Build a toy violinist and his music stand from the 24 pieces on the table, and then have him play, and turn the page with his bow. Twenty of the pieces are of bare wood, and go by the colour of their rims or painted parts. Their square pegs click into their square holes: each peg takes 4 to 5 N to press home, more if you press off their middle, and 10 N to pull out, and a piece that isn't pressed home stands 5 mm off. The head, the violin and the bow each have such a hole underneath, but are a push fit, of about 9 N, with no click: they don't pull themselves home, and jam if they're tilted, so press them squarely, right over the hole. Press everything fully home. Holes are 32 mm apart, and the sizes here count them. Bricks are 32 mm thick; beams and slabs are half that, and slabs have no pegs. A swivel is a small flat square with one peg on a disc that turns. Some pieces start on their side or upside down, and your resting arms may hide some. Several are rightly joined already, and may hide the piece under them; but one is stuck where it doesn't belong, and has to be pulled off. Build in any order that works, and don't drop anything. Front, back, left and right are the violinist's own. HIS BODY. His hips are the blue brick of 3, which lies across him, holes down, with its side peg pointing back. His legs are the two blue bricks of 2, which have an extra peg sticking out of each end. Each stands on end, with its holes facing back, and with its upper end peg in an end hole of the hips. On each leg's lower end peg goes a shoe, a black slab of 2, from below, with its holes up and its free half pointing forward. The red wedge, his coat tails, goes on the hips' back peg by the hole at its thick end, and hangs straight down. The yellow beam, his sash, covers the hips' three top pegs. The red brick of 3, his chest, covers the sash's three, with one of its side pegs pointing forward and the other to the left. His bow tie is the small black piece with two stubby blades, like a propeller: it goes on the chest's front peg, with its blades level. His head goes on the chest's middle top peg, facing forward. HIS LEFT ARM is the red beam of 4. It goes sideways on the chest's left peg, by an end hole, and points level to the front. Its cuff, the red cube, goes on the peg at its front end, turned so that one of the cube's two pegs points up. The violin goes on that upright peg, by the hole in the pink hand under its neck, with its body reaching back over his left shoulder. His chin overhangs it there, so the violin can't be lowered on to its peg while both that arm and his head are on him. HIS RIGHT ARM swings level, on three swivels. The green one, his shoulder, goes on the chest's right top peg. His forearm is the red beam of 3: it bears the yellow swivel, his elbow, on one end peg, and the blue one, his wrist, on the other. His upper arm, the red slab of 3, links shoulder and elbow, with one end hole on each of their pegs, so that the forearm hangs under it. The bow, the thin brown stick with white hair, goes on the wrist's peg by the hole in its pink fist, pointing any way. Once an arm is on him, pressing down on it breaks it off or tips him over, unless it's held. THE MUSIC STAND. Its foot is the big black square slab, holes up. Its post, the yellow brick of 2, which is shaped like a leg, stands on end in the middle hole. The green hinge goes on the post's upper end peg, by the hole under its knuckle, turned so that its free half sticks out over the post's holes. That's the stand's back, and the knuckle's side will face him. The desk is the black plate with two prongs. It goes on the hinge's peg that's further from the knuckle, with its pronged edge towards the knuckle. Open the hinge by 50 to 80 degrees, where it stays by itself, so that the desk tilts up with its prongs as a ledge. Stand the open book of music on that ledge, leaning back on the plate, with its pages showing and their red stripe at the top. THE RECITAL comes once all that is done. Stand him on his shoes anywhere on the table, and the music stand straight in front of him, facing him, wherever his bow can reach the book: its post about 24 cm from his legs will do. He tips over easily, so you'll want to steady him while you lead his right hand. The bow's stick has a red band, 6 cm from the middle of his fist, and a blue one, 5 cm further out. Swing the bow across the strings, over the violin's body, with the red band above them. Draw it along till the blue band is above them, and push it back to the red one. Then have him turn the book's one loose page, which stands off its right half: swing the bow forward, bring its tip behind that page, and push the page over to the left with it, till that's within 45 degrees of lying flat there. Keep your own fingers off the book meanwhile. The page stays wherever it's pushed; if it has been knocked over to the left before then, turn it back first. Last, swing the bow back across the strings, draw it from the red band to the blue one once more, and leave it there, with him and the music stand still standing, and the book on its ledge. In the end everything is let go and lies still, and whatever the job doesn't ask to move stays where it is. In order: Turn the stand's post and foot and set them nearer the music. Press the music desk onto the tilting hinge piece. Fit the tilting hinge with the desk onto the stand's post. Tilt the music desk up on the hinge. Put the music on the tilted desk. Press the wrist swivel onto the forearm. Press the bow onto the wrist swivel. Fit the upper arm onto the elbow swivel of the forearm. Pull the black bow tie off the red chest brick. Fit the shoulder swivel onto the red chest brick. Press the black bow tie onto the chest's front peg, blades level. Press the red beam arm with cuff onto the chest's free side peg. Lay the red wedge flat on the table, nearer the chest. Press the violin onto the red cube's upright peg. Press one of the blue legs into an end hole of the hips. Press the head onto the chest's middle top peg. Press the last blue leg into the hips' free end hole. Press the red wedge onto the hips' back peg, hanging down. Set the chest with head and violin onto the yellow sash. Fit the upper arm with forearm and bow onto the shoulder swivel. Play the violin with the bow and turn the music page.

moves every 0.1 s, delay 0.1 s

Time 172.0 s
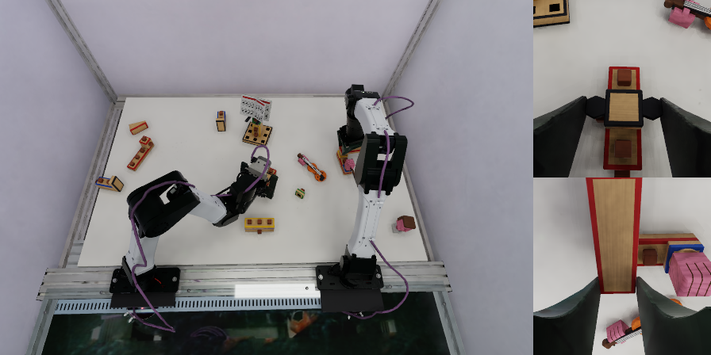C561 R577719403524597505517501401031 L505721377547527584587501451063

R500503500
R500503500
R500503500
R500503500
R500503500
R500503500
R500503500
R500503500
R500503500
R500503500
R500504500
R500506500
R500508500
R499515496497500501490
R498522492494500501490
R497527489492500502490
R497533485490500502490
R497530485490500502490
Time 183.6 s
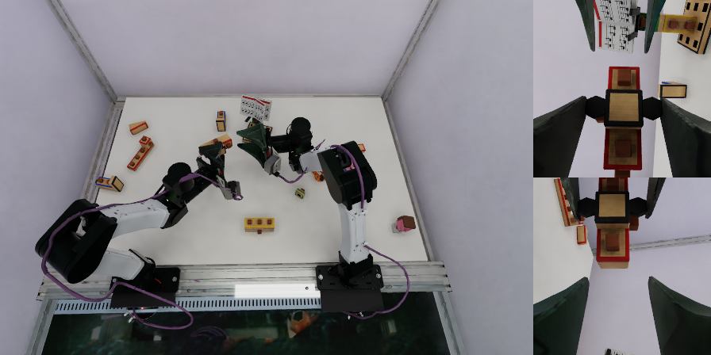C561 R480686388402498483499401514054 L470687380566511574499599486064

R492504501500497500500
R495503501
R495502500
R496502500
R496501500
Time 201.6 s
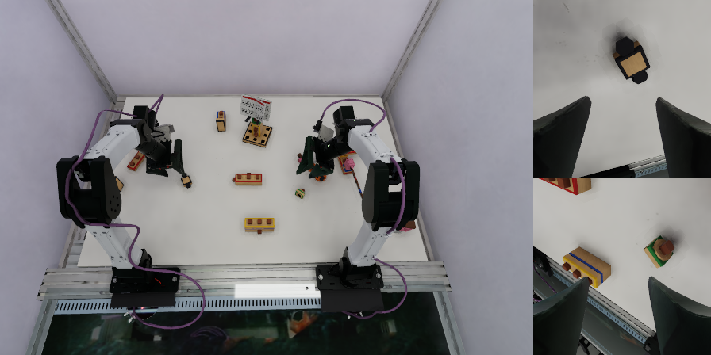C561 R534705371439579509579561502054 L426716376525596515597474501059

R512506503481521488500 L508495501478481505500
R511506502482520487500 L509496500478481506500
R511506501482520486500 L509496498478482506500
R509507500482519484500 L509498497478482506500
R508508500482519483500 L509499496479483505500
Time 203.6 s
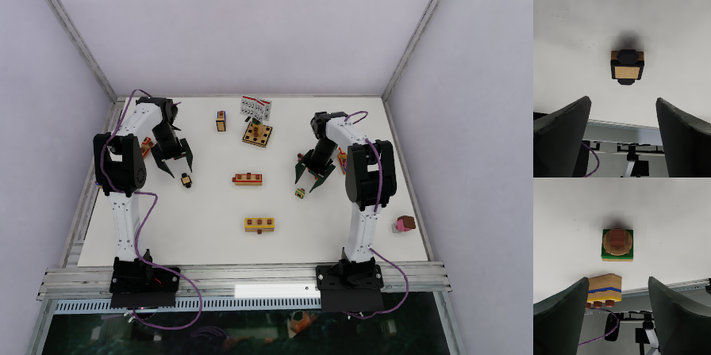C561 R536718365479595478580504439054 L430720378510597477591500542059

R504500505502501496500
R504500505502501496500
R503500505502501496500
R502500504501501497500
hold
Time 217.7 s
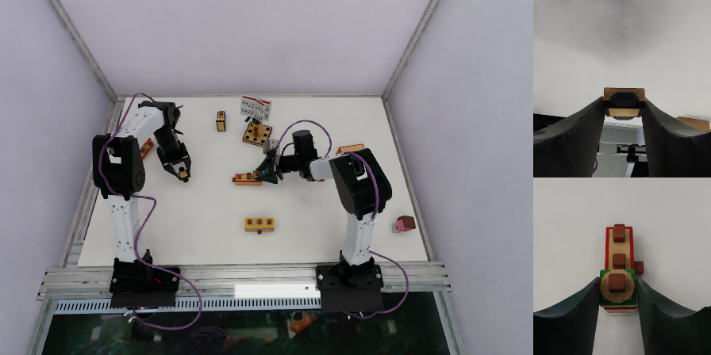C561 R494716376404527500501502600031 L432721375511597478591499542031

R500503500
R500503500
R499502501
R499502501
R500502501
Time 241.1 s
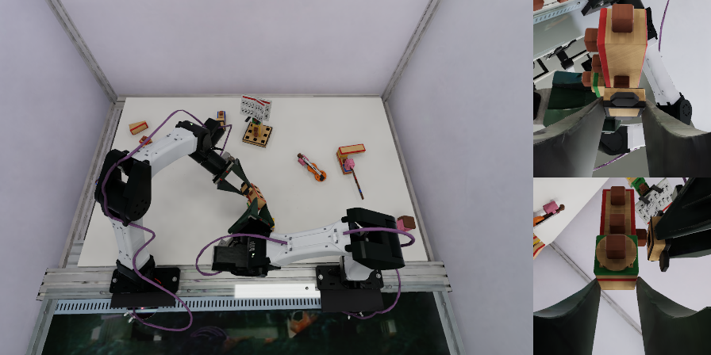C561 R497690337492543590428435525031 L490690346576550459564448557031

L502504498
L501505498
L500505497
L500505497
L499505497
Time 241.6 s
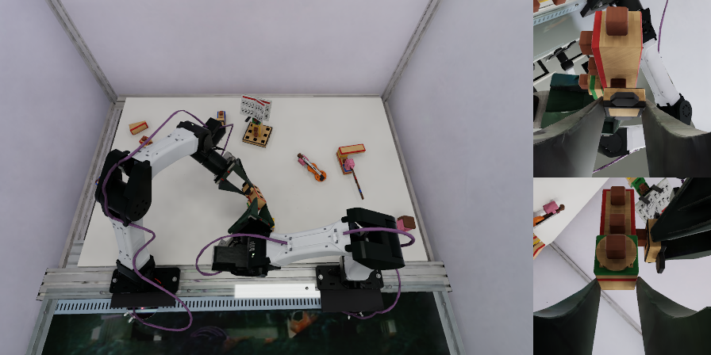C561 R497690337492543590428435525031 L491690346576550459564448556031

L499505497
L499505497
L499504497
L499504497
L499503498
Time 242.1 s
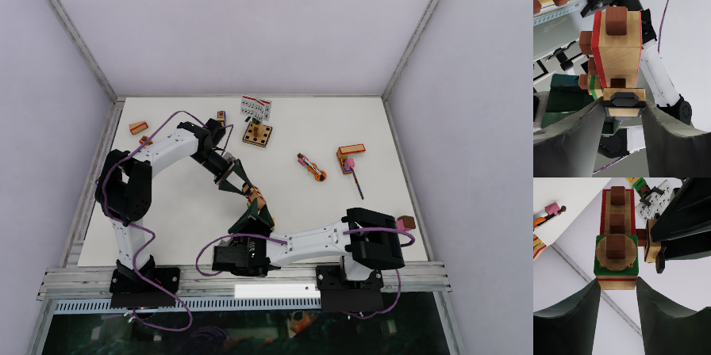C561 R497691337492544590428435526031 L491691346576550459564448557031

R500498501 L500502498
R500497501
R500497502
R500497501
R500497501
R500497501 L496495502
R500497501 L493490506499501500490
R500497501 L490491504
R500498501 L489492505
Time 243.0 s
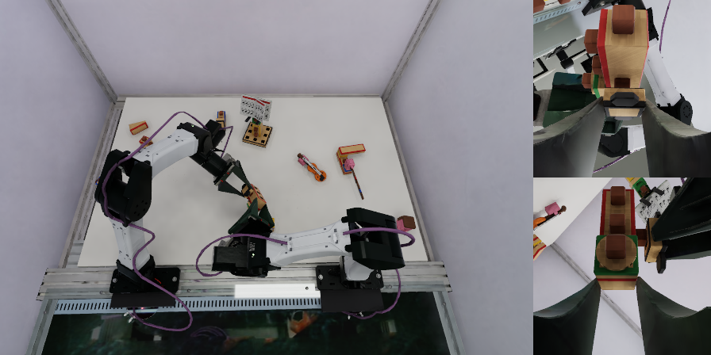C561 R497691337492543590428435525031 L490690345576550458565449557031

L491496505
L493497507
L495497507
L498498506
L501500505500500499490
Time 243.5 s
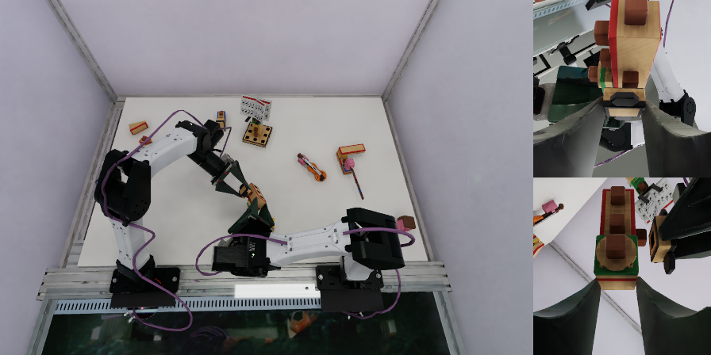C561 R497690337492542590428435525031 L488689344575550457566450556031

L502500505
L502501505
L501501506
L502502506
L502502506
L502502506
L501501505
L501501505
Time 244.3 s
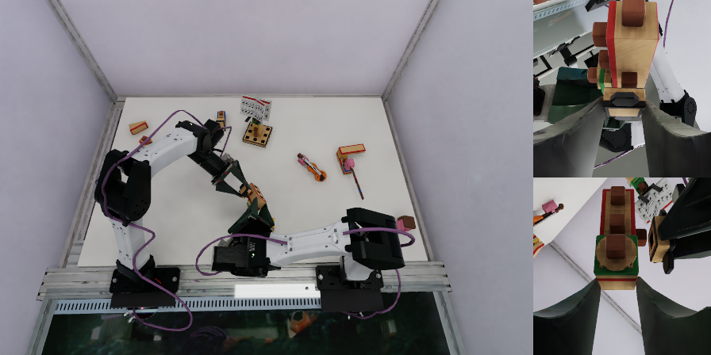C561 R497690337492542590428435525031 L489690345575550457566449555031

L501501505
L501501505
L501501505
L501499504
L501497504
L501496503
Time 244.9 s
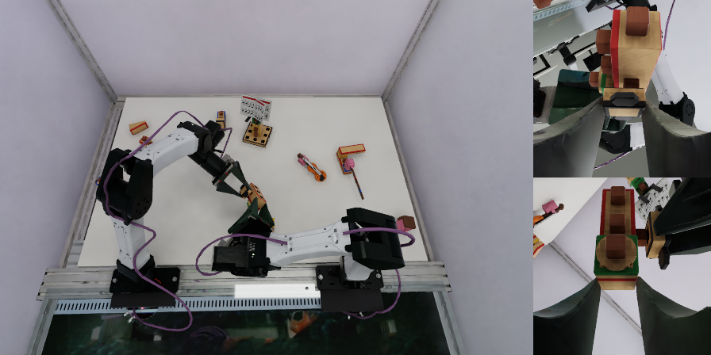C561 R497690337492542590428435525031 L489691345575550456566450556031

L500496502
L500498501
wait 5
L498501501
L496502503
L497502502
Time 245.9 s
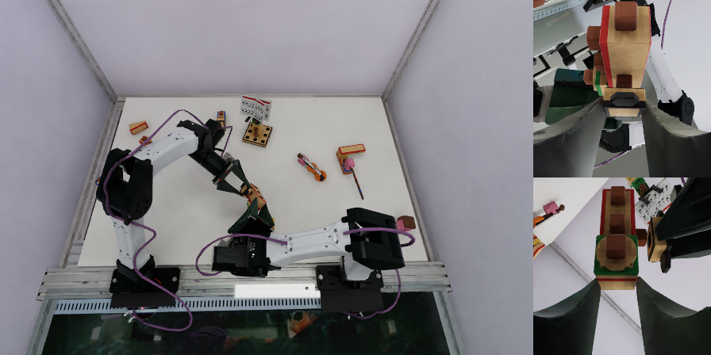C561 R497690337492543590428435525031 L489690346576549457565449556031

L498502500
L499502498
L500502497
L500502497
L500502498
L500503498
L500503498
L501504498
L501504498
L501504497
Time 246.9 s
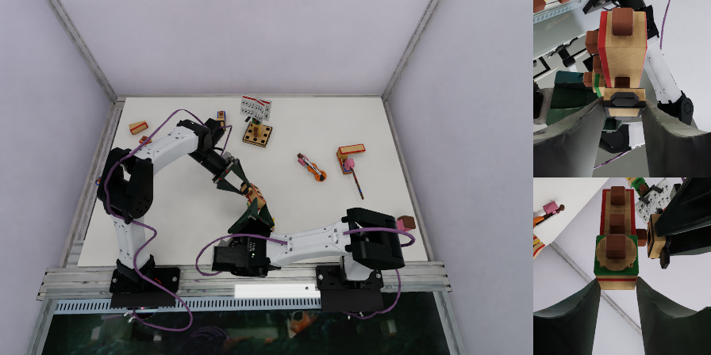C561 R497690337492543590428435525031 L489690347576549458565448556031

L502505496
L501505496
L501505495
L500505494
L500505494
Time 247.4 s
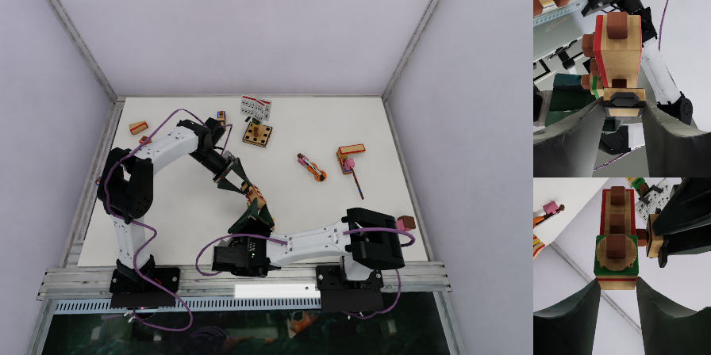C561 R497690337492543590428435525031 L490690347577549459564447556031

L500504494
L500504494
L500504495
L500502496
L500501498
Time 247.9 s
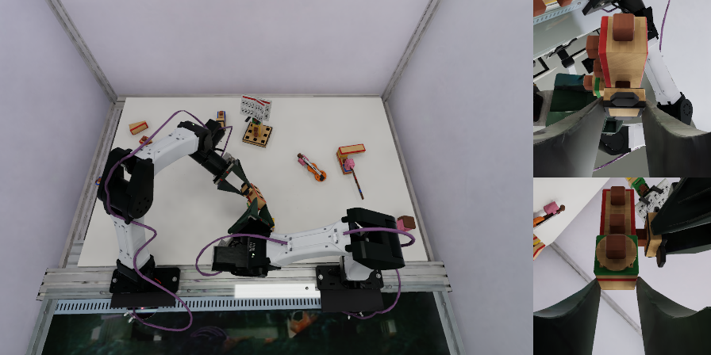C561 R497690337492543590428435525031 L490691347576549458564448557031

L500501498
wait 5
L501500499
L501500498
L501499498
L500499498
L499498499
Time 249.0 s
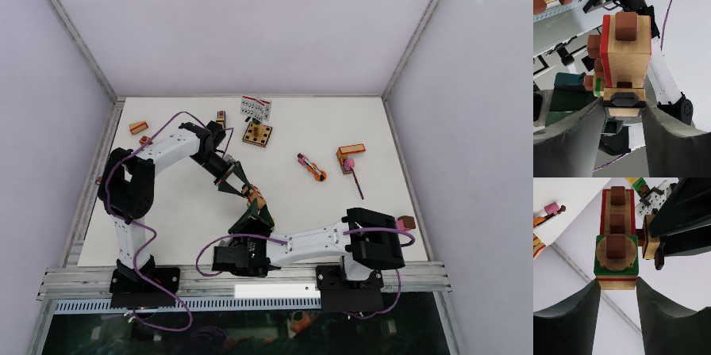C561 R497691337492544590428435525031 L490692345576548457565449557031

L499497499
L499497499
L499497499
L499497499
L500498500
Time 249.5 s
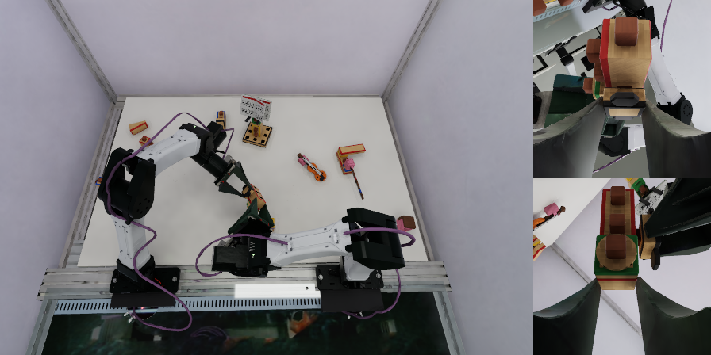C561 R497691337492543590428435525031 L490692345576548456565450557031

L500499500
hold
hold
hold
hold
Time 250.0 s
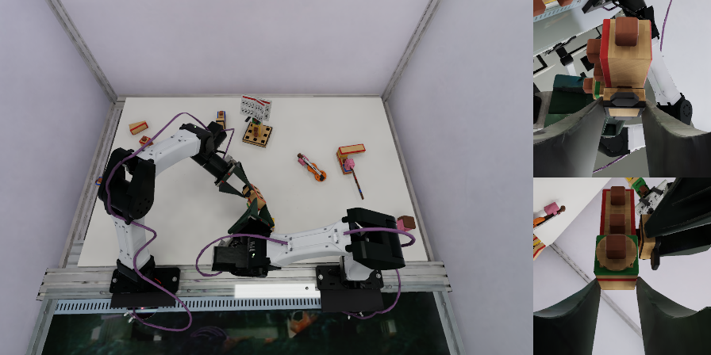C561 R497691337492544590428435525031 L491692345576548457565450557031

hold
hold
hold
hold
hold
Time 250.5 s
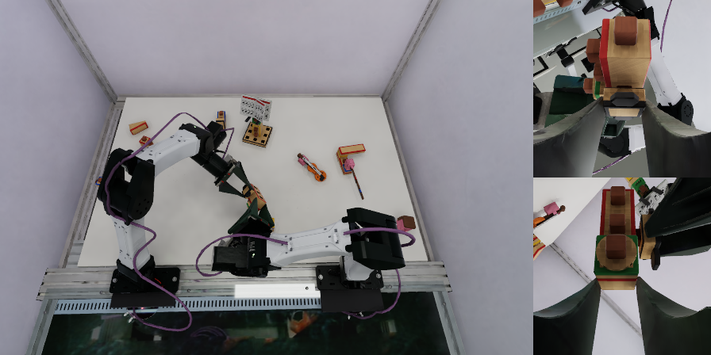C561 R497690337492543590428435525031 L491692345576549457565449557031

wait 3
L502501499
L503503499
R495490501503500505490 L504510498501501502490
R490479501507501509490 L505516496501502504490
R486469502511502514490 L505522495502503506490
R483458503514503519490 L505527494503503507490
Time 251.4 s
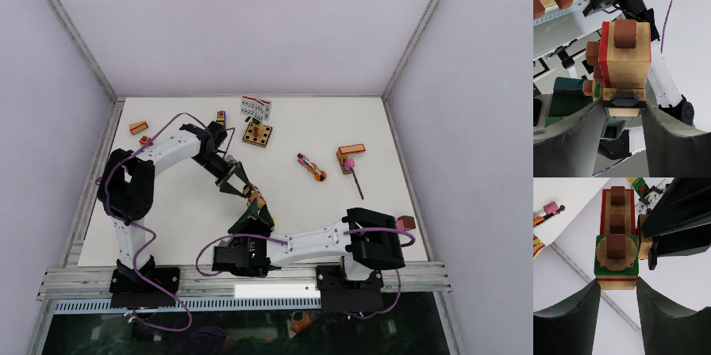C561 R497690337492543590428435525031 L491692345576549458565449556031

R484459503513503518490 L504527494503503507490
R484460503513502517490 L503526494502503507490
R488469503510502513490 L502520495501503505490
R491477503507501509490 L502515497500502504490
R494486502505501506490 L501509498500502502490
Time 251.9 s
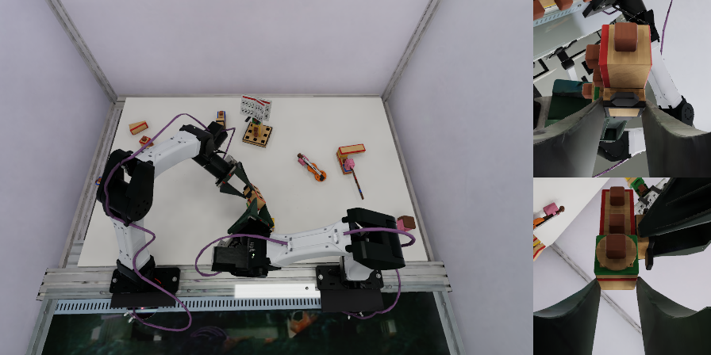C561 R497690336492543590429434525031 L491692345576550458565449557031

R497492502502501503490 L501506499499501501490
R497494502502500502490 L501505499
R500498501500500500490 L501502500500501500490
R502502500499500498490 L500500501499500499490
R503505500498500497490 L500498501
R504508499497500496490 L500496501499500498490
R506510499496500494490 L500495502
R506510499496500494490 L499495502
R506510499496500494490 L499495502
R506510499496500494490 L500495502
R504507499497500496490 L500496501
R502505500498500498490 L500498501
R501503500 L500499501
R501504500
R501504500
R501504500
R501504500
R501503500
R501504500
R501504499
R501504500
R501504500
R501505500
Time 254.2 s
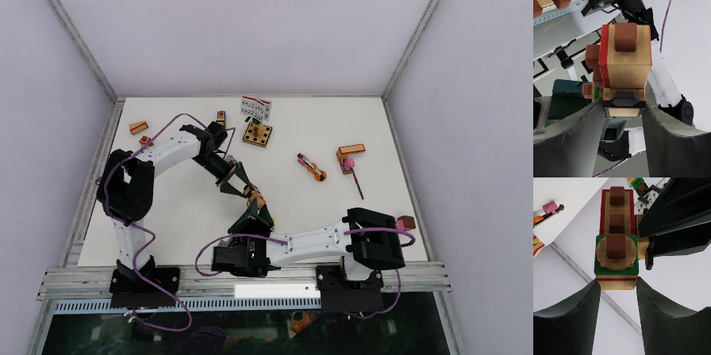C561 R497690336492543590428435525031 L491692345576549458564448557031

R501505500
R501504500
R501504500
R500504499
R500504499
R500503499
R501502500
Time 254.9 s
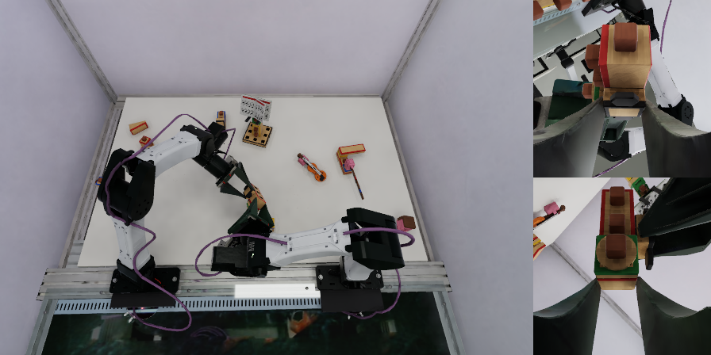C561 R497690336492543590428435525031 L492693345576548457564448557031

R501502500 L500498500
R500502499 L500498500
R500500500500500500490 L500499500500500501524
R500499501501500501490 L499500501500500501524
L499500501500500501523
R498496501503500502490 L500501504
R498495500503499502490 L502502505
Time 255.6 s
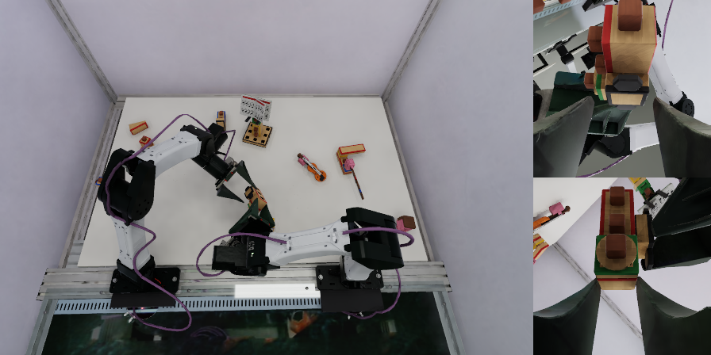C561 R497692337494546589427437527031 L491692344576547456565449557054

R497494500504499502490 L502503506503499501500
R498494500504500502490 L500502507503499501500
R498494500504500503490 L498501509503498501500
R499494500504500502490 L496500509503499501500
R500494500503500502490 L494499510502499502500
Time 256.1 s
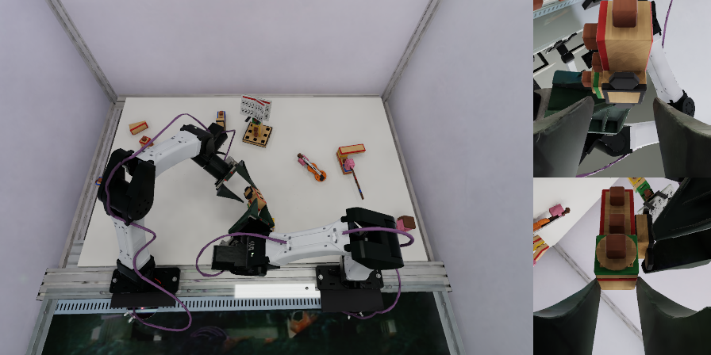C561 R497692337493546589428436527031 L491691344576547456564449557054

R500494501503500501490 L492498510502499502500
R500495501 L491499510
R500496500 L489500509
R501497500 L489501509500499503500
R501498500 L483500511505501505500
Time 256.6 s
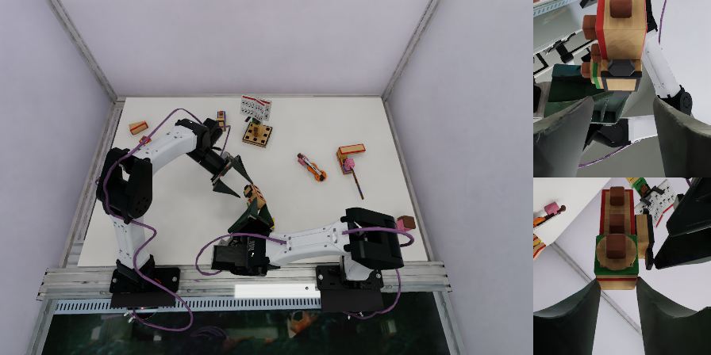C561 R497691337493543590428435525031 L488688347577547457563447556054

L479500512510503507500
L468501516517505510500
L459505518521507513500
L465510512517506513500
L462513512517507514500
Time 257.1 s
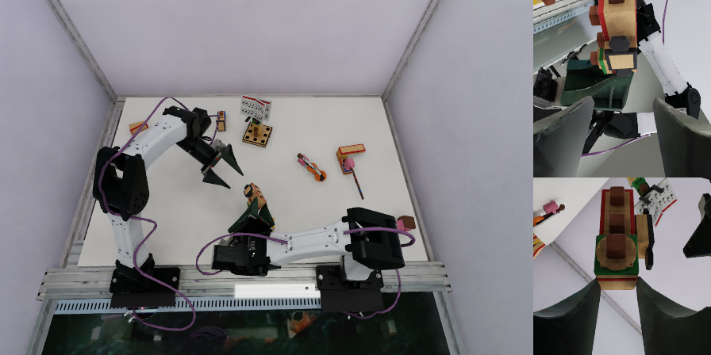C561 R497690337493543590429435525031 L480684353575554462566441547054

L459515511518508515500
L461513511517508514500
L457512515519508514500
L452513517519508515500
L455513515518508515500
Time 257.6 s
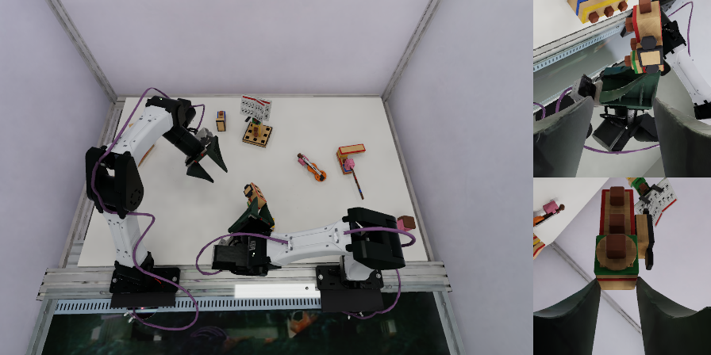C561 R497690337492543590429435525031 L468686357568566469573440532054

L452513516519508515500
L450514516519508516500
L450513517519508515500
L448511519519508516500
L447510520520508516500
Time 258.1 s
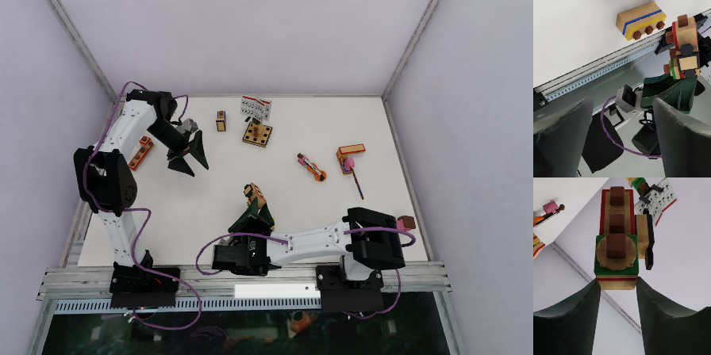C561 R497690337492543590429435525031 L453689363559578478581443515054

L445510520520509516500
L458509515515507514500
L457508516515507514500
L456508518516507514500
L449510522518507515500
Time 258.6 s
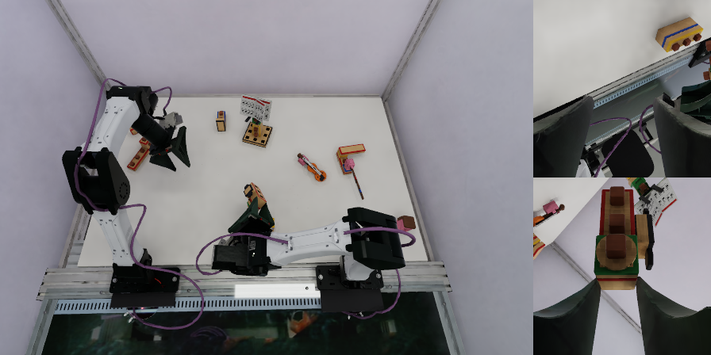C561 R497690337492543590429435525031 L438691367550585486586449501054

L456509520516505514500
L453510522516505515500
L453510524517506515500
L448511526518507516500
L455509524516506515500
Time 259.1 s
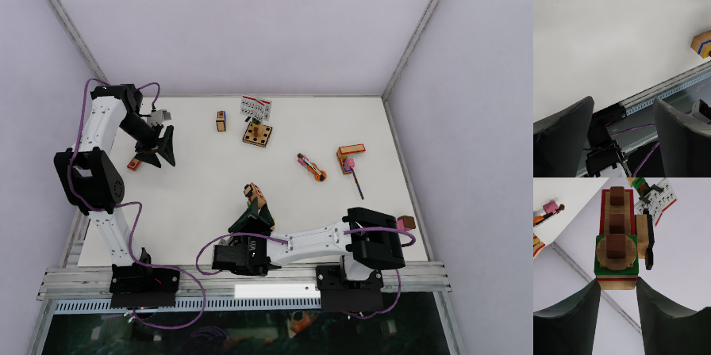C561 R497690337492543590429435525031 L425694371543590494590457488054

L451510526516505515500
L451512527515506516500
L446514529516506516500
L453513526513505515500
L451517526513504515500
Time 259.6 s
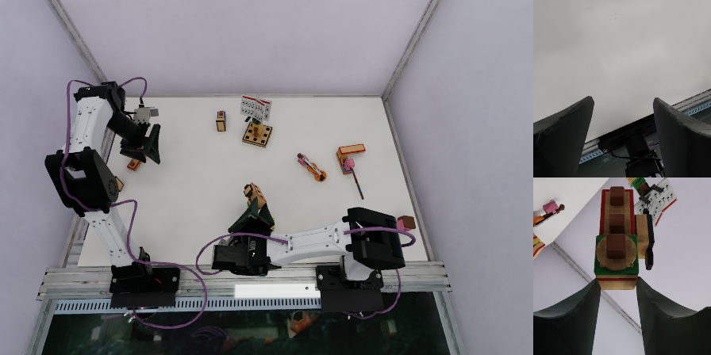C561 R497690337492543590429435525031 L411697377535594504591467477054

L451520527512505516500
L446523529512505517500
L453521525510504516500
L453526524509503516500
L455527523509503516500
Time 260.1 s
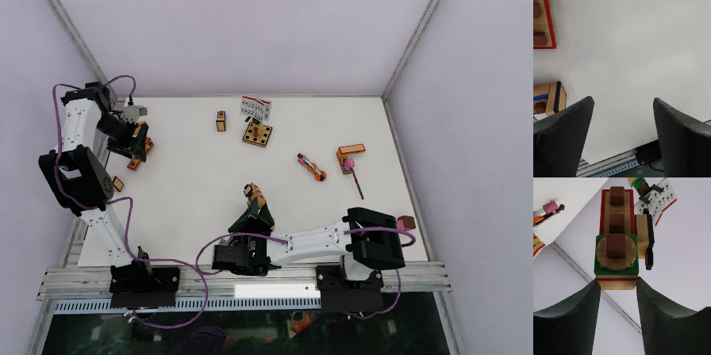C561 R497690337492543590429435525031 L398701382527595513592478467054

L456530522509503516500
L458531519507502515500
L466526515505501513500
L472524514504500511500
L477523512503499510500
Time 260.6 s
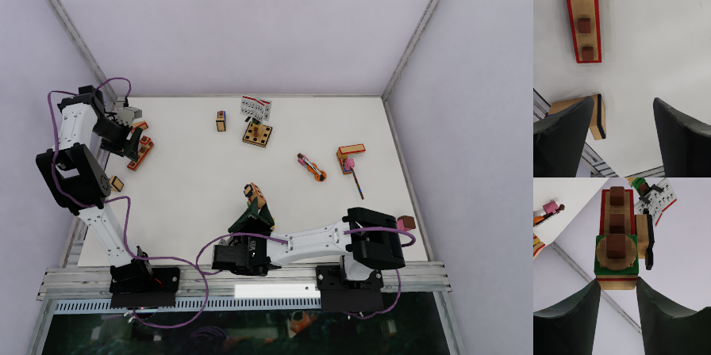C561 R497690337492543590429435525031 L388708387520596520591489461054

L479524510502498509500
L480525508501498509500
L480523507501497509500
L481521506502497509500
L481520506502497509500
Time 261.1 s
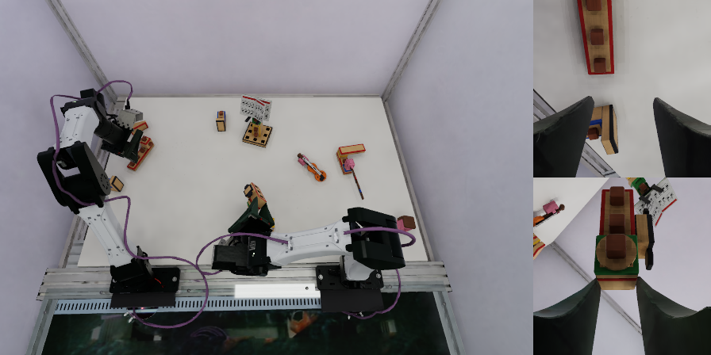C561 R497690337492543590429435525031 L386713389518596521591492458054

L481519506502497509500
L482517506501497508500
L483514506501496508500
L484513504500496508500
L485512503500496507500
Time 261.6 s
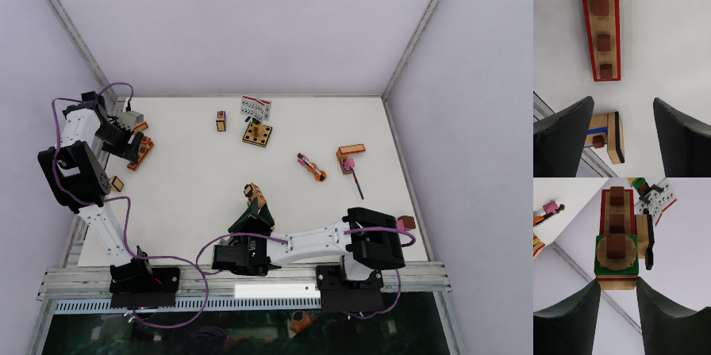C561 R497690337492543590429435525031 L385715390517596522590494457054

L485511502500496507500
L486511502500496507500
L487510502500496506500
L490506502500497505500
L494502502500497503500
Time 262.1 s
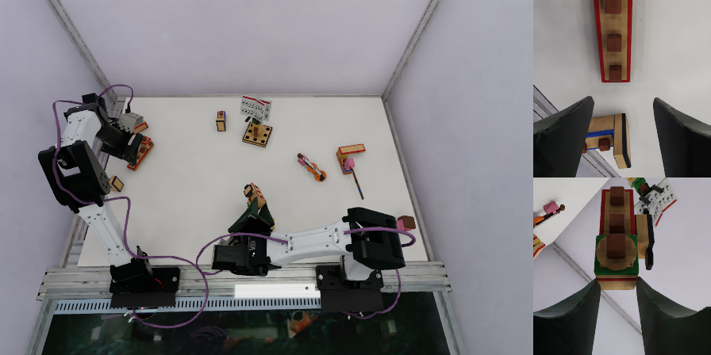C561 R497690337492543590429435525031 L382718390513597523591498458054

L497500501
hold
hold
L502499499
L502499499
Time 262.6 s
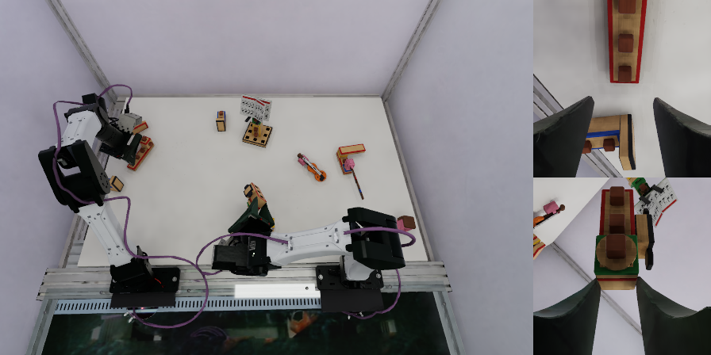C561 R497690337492543590429435525031 L381718391509597523592500461054

L502499499
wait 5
L502507500
L502514501500501499500
L503520501
L502521504
L502519506
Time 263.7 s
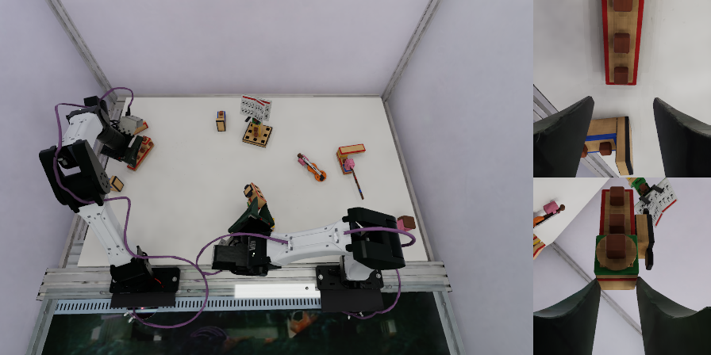C561 R497690337492543590429435525031 L381722389510597521592499461054

L501513508
L501510508503502500500
L501510507503501500500
L501512506
L502513505
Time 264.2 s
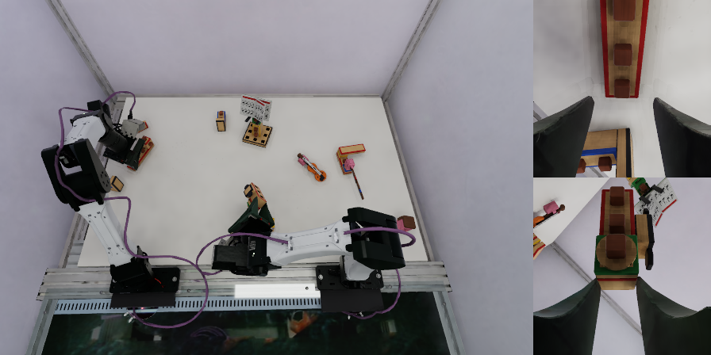C561 R497690337492543590429435525031 L381726390510597522592499461054

L502513506
L502510506
L501506506
L501504505
L501503505
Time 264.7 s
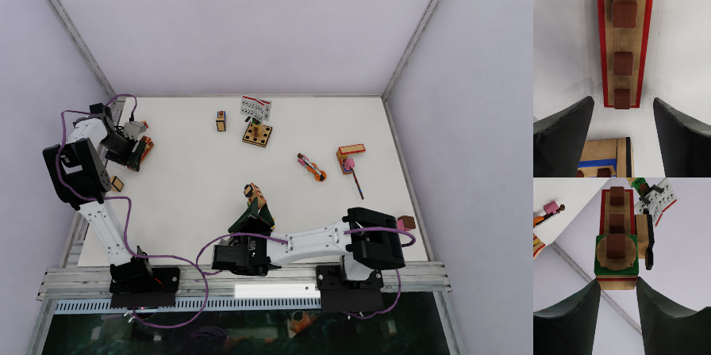C561 R497690337492543590429435525031 L381729390510597522592500461054

L501503504
L501503504
L501503503
L502502502
L501502501
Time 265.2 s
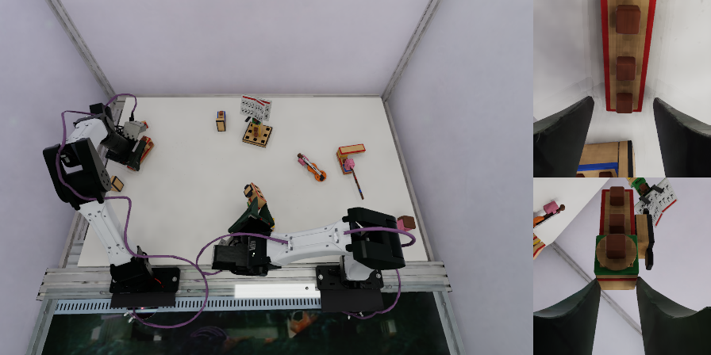C561 R497690337492543590429435525031 L381729391510597523592500461054

hold
hold
hold
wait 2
R509495503499502501490 L501500500500501500460
R519489507498504502490 L501501500499501500460
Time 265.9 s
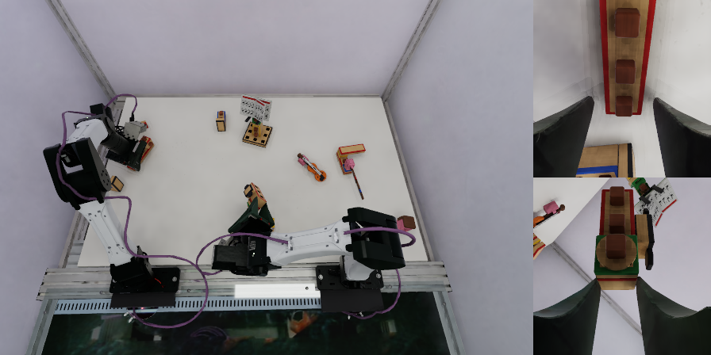C561 R497690337492543590428435525031 L381730391510597523592500461049

R521485509493506507490 L501501500499501500460
R520483510488507513490 L501501500500501500470
R516485509484508518490 L501496500500501500470
R509488507481508521490 L501491500499501500470
R504488505480508523490 L501485500
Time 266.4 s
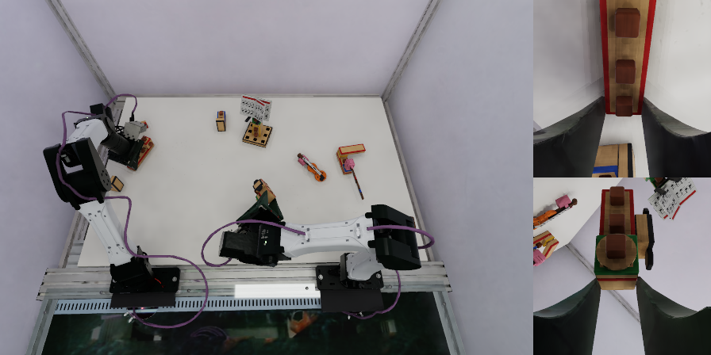C561 R504686340494551586435433536031 L381730391510597523592500461031

R502489504479508524490 L501478500
R502491503479508525490 L500471501
R502491502479508526490 L499466503
R501491501480508526490 L504460504505499499490
R499490501480508527490 L510454504508497496490
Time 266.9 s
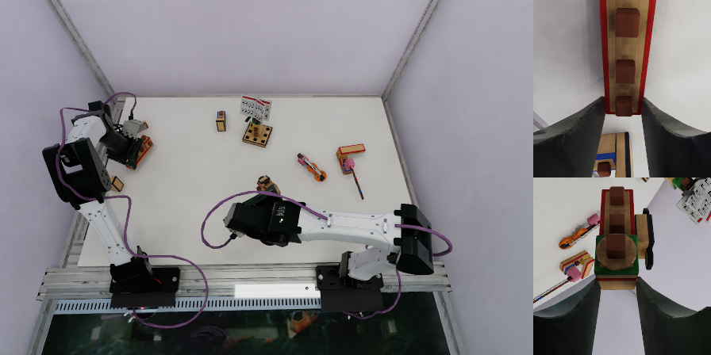C561 R508683343489568573456431558031 L382726390511597520592498461031

R496490501481508528490 L521451505512493492490
R495490501481509528490 L530445507517489488490
R494490500482508529490 L539446506520487484490
R493489500482508530490 L546453505520487481490
R492488500483508531490 L549461507520488479490
